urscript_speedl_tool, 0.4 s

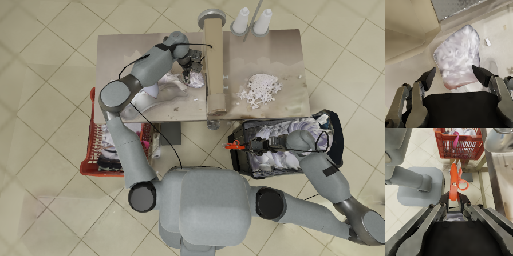R 256 1076 74, -57 82 -1, -1 0 100, 21. L -9 1090 469, 15 99 -4, -25 0 -97, 82. Camera 1138, 0 99 16, 100 0 0

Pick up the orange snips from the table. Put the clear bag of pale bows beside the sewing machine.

speedl(in_tool([0.000, 0.000, 0.000, 0.00, 0.00, 0.00]), a=5) # right
rq_move(255) # right
speedl(in_tool([0.001, 0.007, 0.011, -0.02, 0.23, -0.05]), a=5) # left
rq_move(58) # left
